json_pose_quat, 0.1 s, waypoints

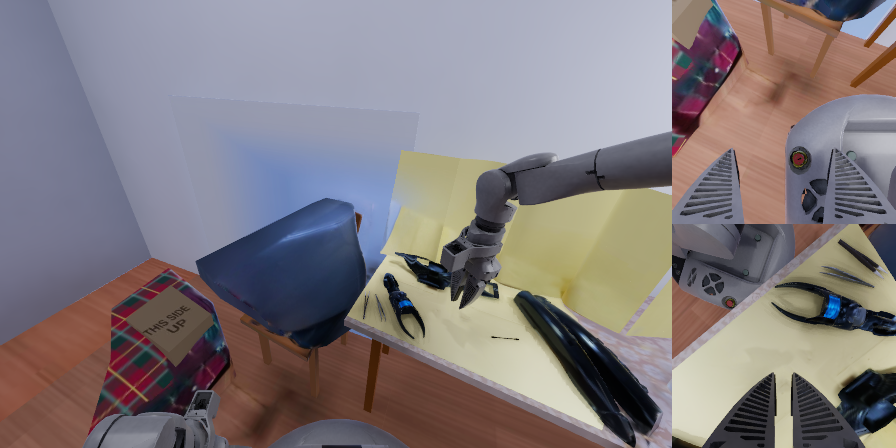R 403 -314 96, 6 -1 -100, 93 36 5, 20. L 169 283 -166, 32 0 -95, 0 -100 0, 119. Base. Camera -118 24 627, 87 -1 -50, 0 -100 1
{"right": {"position": [0.403, -0.314, 0.096], "rotation": [0.026, 0.564, 0.825, 0.013], "gripper": 0.020}, "left": {"position": [0.169, 0.283, -0.166], "rotation": [0.002, 0.987, 0.002, 0.163], "gripper": 0.119}, "base": [0.000, 0.000, 0.000]}

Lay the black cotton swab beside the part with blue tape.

{"right": {"position": [0.398, -0.323, 0.096], "rotation": [0.019, 0.581, 0.814, 0.015], "gripper": 0.021}, "left": {"position": [0.169, 0.282, -0.166], "rotation": [0.003, 0.986, 0.002, 0.165]}, "base": [0.000, 0.000, -0.001]}
